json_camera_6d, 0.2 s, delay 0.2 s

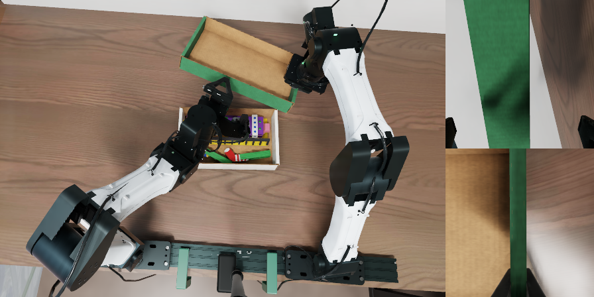R 193 -166 864, -12 13 98, 92 39 6, 8. L -7 -134 809, 32 -74 59, -28 52 81, 89. Camera 925, 1 -31 -95
{"right": {"position": [0.193, -0.166, 0.864], "rotation": [0.372, -0.913, 0.167, 0.921, 0.386, 0.056], "gripper": 0.008}, "left": {"position": [-0.007, -0.134, 0.809], "rotation": [0.906, 0.421, 0.038, -0.276, 0.521, 0.808], "gripper": 0.089}}

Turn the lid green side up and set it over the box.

{"right": {"position": [0.193, -0.166, 0.864], "rotation": [0.372, -0.913, 0.169, 0.921, 0.386, 0.056], "gripper": 0.000}, "left": {"position": [-0.011, -0.144, 0.800], "rotation": [0.916, 0.396, 0.058, -0.269, 0.501, 0.823], "gripper": 0.089}}
